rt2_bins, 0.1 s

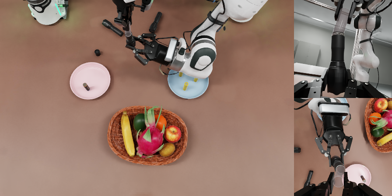R 361 -46 397, 7 -2 -100, 95 -30 7, 23. L 350 -46 273, -22 -91 35, -94 29 17, 37. Camera 856 33 1050, -33 -2 -94, 0 100 -2

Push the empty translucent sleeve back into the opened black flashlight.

0 129 128 127 130 135 128 254 127 128 128 128 128 128 255
